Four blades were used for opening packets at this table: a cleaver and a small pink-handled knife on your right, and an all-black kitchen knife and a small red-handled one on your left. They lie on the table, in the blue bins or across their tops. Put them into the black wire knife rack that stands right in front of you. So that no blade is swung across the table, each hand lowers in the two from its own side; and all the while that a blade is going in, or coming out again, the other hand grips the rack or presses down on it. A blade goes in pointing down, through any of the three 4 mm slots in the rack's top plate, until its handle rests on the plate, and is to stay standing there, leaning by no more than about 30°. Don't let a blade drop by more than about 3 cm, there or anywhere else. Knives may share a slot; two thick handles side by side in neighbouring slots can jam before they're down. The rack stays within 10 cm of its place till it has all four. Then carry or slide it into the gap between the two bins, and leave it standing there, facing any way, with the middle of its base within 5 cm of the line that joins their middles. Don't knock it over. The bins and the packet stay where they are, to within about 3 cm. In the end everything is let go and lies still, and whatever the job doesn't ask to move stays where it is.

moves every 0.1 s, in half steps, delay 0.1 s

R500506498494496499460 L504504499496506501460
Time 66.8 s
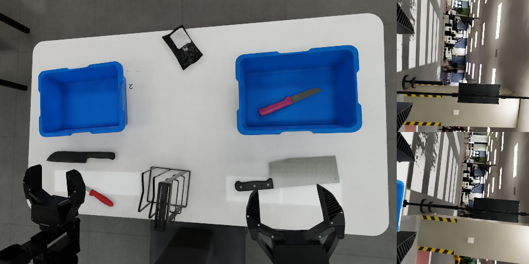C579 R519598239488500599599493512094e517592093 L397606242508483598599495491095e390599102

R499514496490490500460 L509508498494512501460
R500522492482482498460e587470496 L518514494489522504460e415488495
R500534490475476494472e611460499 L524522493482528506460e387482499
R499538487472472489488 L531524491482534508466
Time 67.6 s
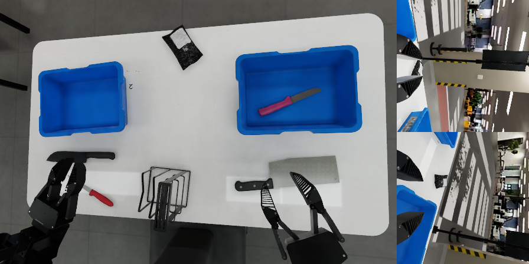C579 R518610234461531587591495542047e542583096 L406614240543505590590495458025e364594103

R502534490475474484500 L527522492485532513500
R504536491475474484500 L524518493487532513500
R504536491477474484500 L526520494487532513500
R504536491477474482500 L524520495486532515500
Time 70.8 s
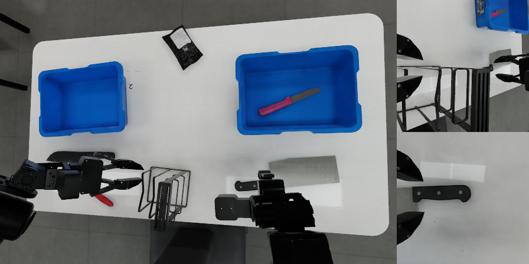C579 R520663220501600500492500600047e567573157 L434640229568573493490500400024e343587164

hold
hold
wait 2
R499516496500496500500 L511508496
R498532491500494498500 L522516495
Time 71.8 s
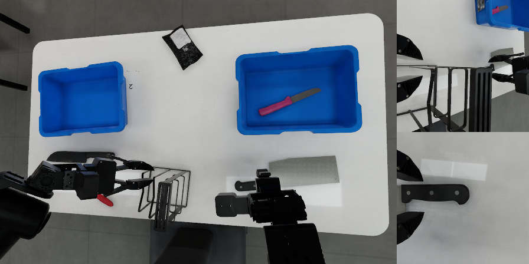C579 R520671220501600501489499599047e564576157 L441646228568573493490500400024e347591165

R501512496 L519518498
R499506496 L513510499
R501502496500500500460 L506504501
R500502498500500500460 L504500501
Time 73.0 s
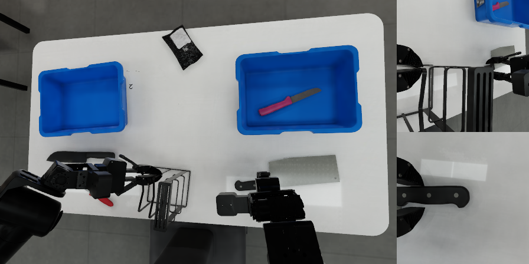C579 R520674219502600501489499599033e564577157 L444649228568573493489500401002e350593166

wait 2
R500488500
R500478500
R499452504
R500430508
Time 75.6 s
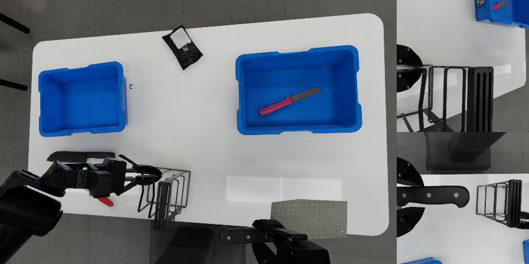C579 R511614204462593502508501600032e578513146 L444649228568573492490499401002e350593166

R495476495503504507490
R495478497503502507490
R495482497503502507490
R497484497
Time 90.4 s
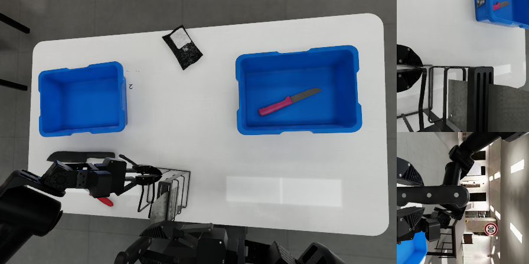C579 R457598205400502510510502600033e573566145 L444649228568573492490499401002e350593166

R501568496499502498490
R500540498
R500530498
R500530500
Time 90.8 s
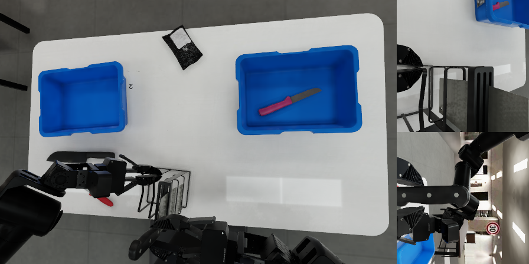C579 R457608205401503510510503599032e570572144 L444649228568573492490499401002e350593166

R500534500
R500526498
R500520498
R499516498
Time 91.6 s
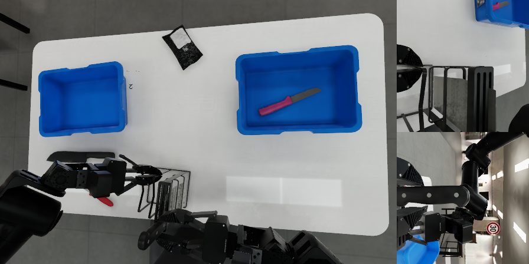C579 R457617205401503510511503599032e566577143 L444649228568573492490499401002e350593166

R500506498
hold
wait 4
R498502500500500500514
R498502500500500500510
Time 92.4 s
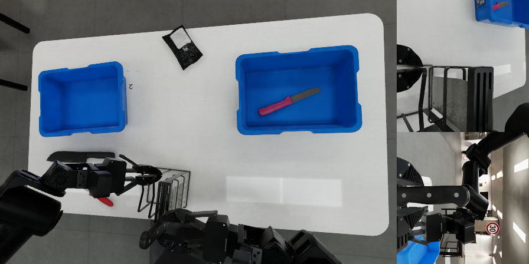C579 R457617205401502510511503599033e566578143 L444649228568573492490499401002e350593166

R500502500500500500508
hold
hold
hold
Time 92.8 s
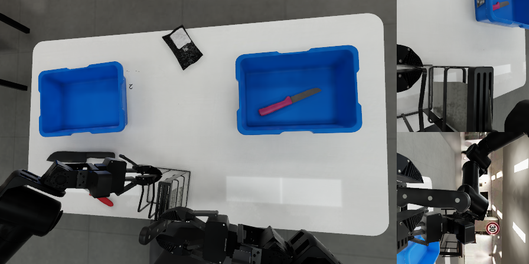C579 R457617205401502510511503599041e566578143 L444649228568573492490499401002e350593166

hold
R519500498
R538500496
R561504502500500498500
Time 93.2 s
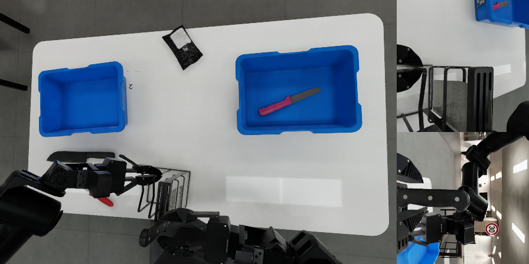C579 R459617204401502510510503599041e566577142 L444649228568573492490499401002e350593166

R571504504499498496500
R574504507499500494500
R566510526502496482500
R558520544500492471500
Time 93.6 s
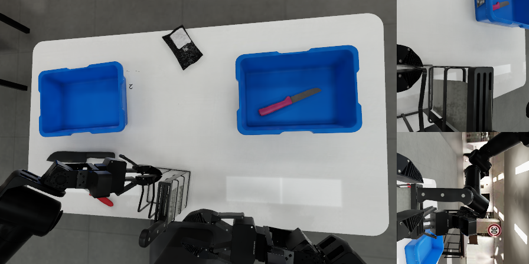C579 R472618204401506508508503600041e570571142 L444649228568573492490499401002e350593166

R539508546503496478500
R534508547503496478500
R539518552501492469500
R532506546505494479500
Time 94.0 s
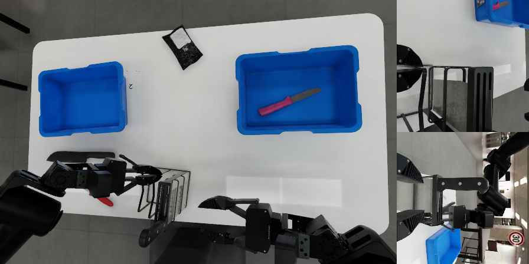C579 R482623213404527502502503600041e573566146 L444649228568573492490499401002e350593166

R530504546505494479500
R538518550503492470500
R528504548505496479500
R526506547506496481500
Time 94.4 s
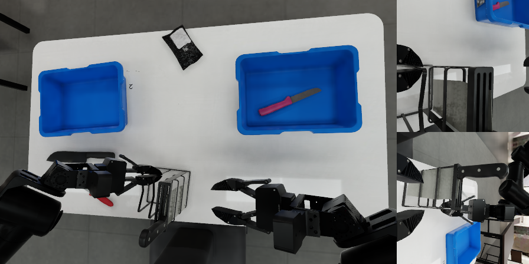C579 R488625220409541498498501600041e573565151 L444649228568573492490499401002e350593166

R536518549504492472500
R527506545505496481500
R526504547507496479500
R535516551505492470500
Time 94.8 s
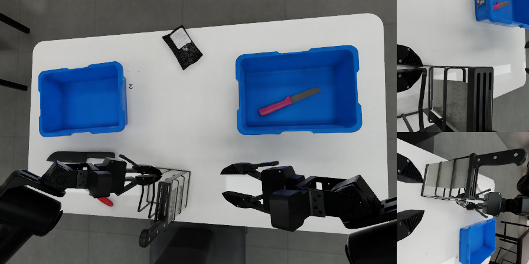C579 R494629228417556496494499600041e571565156 L444649228568573492490499401002e350593166

R525504545505494481500
R525506545506496481500
R538520550507494471500
R525508541505496481500
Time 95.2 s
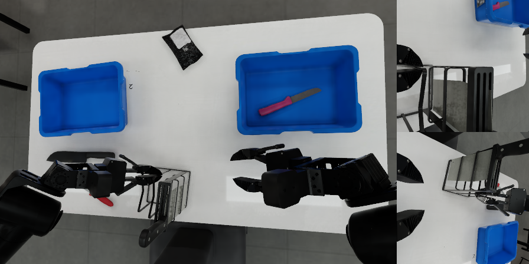C579 R502633238431572494487497599041e569567162 L444649228568573492490499401002e350593166

R525506543506494481500
R538518550507492471500
R525508543506496481500
R525508543506496481500
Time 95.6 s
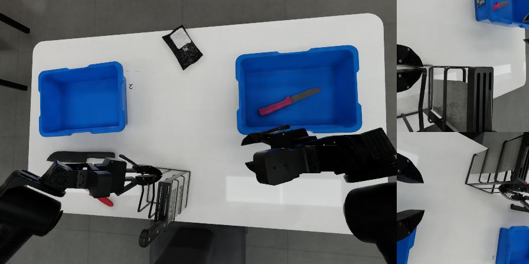C579 R508635246443582494483495598041e565568169 L444649228568573492490499401002e350593166

R538518550509494471500
R521506542508496481500
R525508541506496481500
R540518550509492471500
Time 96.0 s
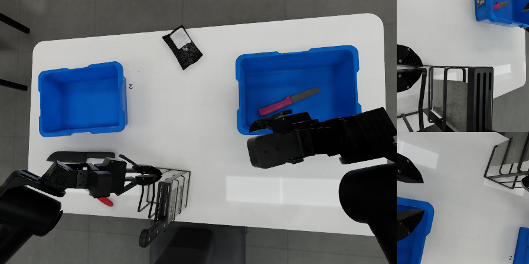C579 R514638253456590496479494598041e562568174 L444649228568573492490499401002e350593166

R524508540508494481500
R525508541508496481500
R539516552511494472500
R522508540506496481500
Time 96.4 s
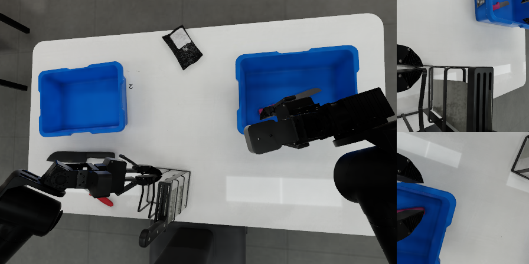C579 R521641262473596500473492596041e559568180 L444649228568573492490499401002e350593166

R524508540508496481500
R540516550512494474500
R524512538508494481500
R522520536508496483500
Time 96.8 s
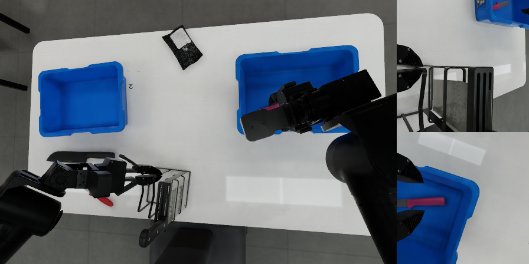C579 R527644271488599505468491594041e554568186 L444649228568573492490499401002e350593166

R530532546511496480500
R525534541509496479500
R515532526505498489500
R505532513
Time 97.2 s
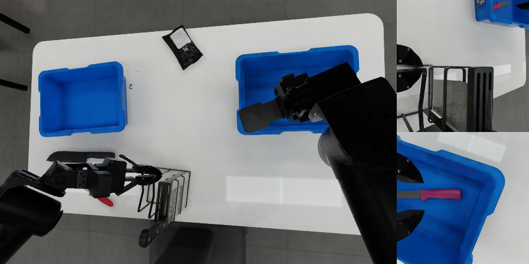C579 R532650278501599511464490593041e549568190 L444649228568573492490499401002e350593166

R504530507
R503524507
R500518508
R503514507502500499500
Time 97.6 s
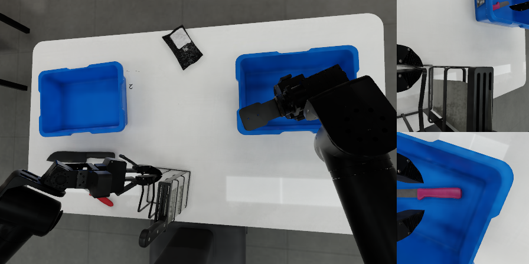C579 R532656279502599511464490593041e545570192 L444649228568573492490499401002e350593166

R503512507
R501514506
R499514504
R499510506
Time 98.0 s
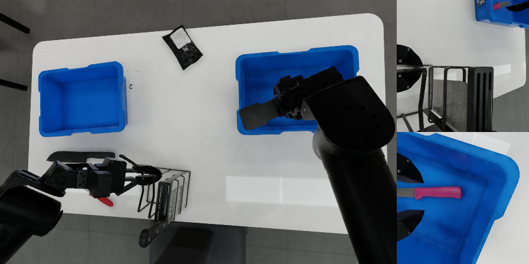C579 R533660280502599512464490593041e543570193 L444649228568573492490499401002e350593166

R499504506
R499500504
R501496504
R499496504
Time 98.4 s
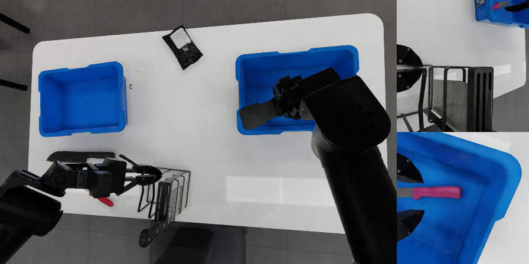C579 R533661280502599512464490593041e542571194 L444649228568573492490499401002e350593166

R501496504
R501496504
R501498504
hold
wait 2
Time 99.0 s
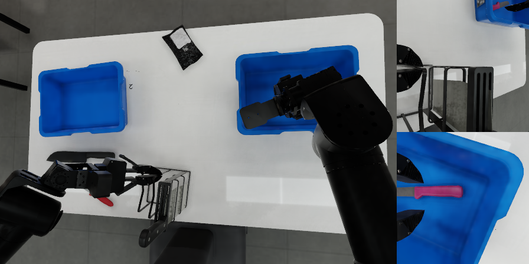C579 R533660281502599512464489593041e541571195 L444649228568573492490499401002e350593166

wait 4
R505518497498500500500
R510536492496498499500
R510552494
R508554500
R506540499
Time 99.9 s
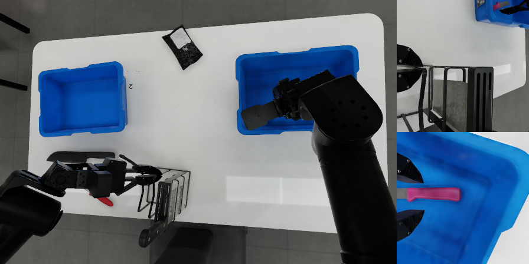C579 R533670281502599511462490592041e534571198 L444649228568573492490499401002e350593166

R509524498
R510510500
R504502499
R506500499499502498460
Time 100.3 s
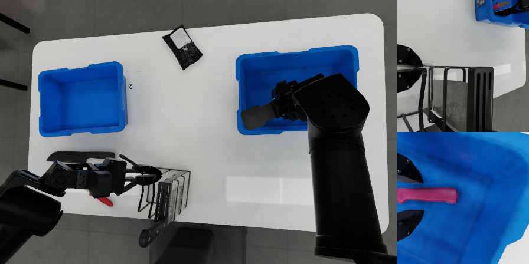C579 R534673280502599511463491592041e525570202 L444649228568573492490499401002e350593166

R502500500498500500460
R500500500500500500469
R502500500500500500476
R500500500500500500476
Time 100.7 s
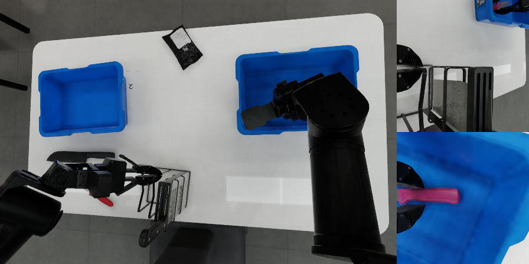C579 R534673280503599511463491592025e525570203 L444649228568573492490499401002e350593166

R500500500500500500476
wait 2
R500488500
R499478498
R499448498e607514445
R492430490
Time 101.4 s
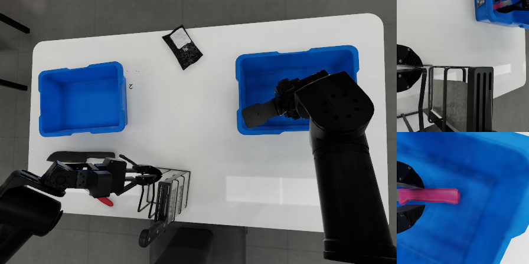C579 R536669280504599510464493593025e531570200 L444649228568573492490499401002e350593166

R481406494
R484396488501498504490
R484400470498504508490
R480406454498508510490
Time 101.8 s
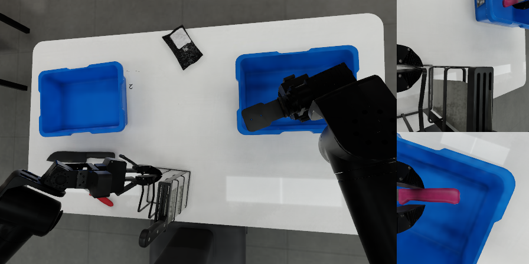C579 R534651277502600509464492593025e548569190 L444649228568573492490499401002e350593166

R471424432495510513490
R465436420492514517490
R469452423492512517490
R472460434495510513490
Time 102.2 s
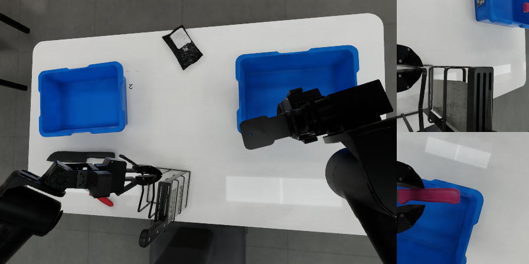C579 R528635262491600504475494597025e561566178 L444649228568573492490499401002e350593166

R477464439495510511490
R475464439497510514490
R478464437497512514490
R479464440497512514490
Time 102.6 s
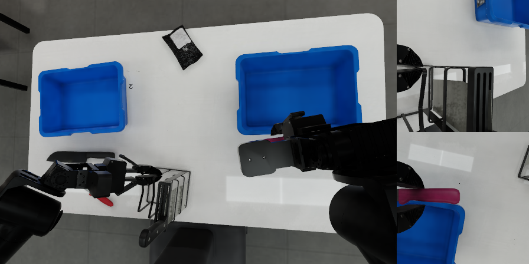C579 R524629251483599502484495599025e567564170 L444649228568573492490499401002e350593166

R477464439497510514490
R479464440497510514490
R477464439497510512490
R479464440497512512490
